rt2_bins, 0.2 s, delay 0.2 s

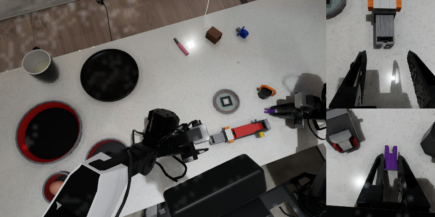R 245 -380 11, 47 67 -57, 82 -58 0, 15. L 250 -106 53, -14 -80 -58, -99 16 1, 48. Camera 186 51 718, 29 -13 -95, -41 -91 0

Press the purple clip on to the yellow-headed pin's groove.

0 127 129 138 127 127 128 255 128 128 128 128 128 128 135
